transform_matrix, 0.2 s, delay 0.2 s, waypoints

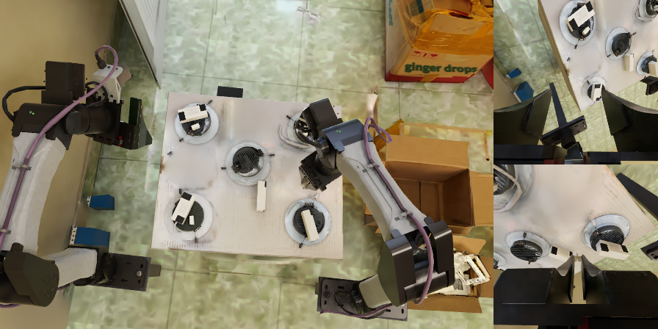R 249 -151 98, -2 -2 -100, -77 -64 2, 11. L 293 250 187, 38 -42 -82, -24 -91 35, 85. Camera 31 -28 1037, 25 3 -97, 11 -99 0
right matrix: 0.642 -0.766 -0.015 0.249 -0.767 -0.642 -0.017 -0.151 0.004 0.023 -1.000 0.098; gripper: 0.011
left matrix: 0.891 -0.242 0.383 0.293 -0.067 -0.906 -0.418 0.250 0.449 0.347 -0.824 0.187; gripper: 0.085

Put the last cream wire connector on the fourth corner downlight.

right matrix: 0.589 -0.808 0.010 0.200 -0.808 -0.589 0.005 -0.185 0.001 -0.011 -1.000 0.112; gripper: 0.000
left matrix: 0.890 -0.251 0.382 0.294 -0.075 -0.904 -0.420 0.250 0.451 0.345 -0.823 0.187; gripper: 0.086
